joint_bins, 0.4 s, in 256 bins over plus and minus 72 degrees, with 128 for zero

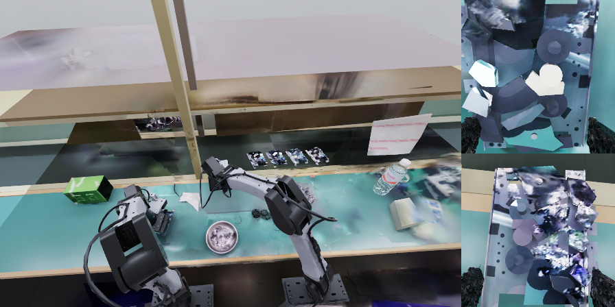R joints 42 124 97 -36 22 32, 428 68 91, 57 0 -82, 6 -100 4, 78. L joints 29 89 53 -45 5 42, 255 354 56, 16 -1 -99, -24 -97 -3, 78. Camera -118 49 854, 69 -3 -72, -6 -100 -3

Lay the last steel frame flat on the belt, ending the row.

105 145 155 124 110 101 100 136 155 159 115 131 184 101
